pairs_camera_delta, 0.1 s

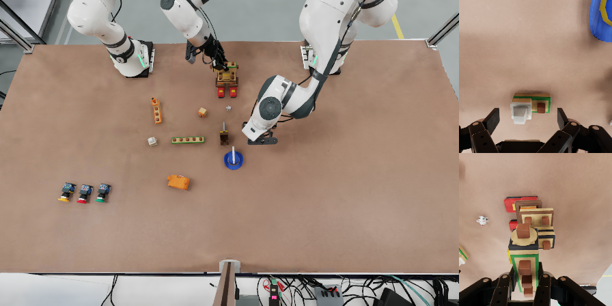R -16 -401 952, 52 28 80, 1 -94 33, 32. L 131 -115 980, 1 6 100, -100 3 1, 86. Camera 928, -2 -33 -94

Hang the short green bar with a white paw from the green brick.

R: grip=-32 | L: position x=-2 y=+6 z=+26 rotation rx=-0.4 ry=-0.5 rz=+1.2 grip=-1
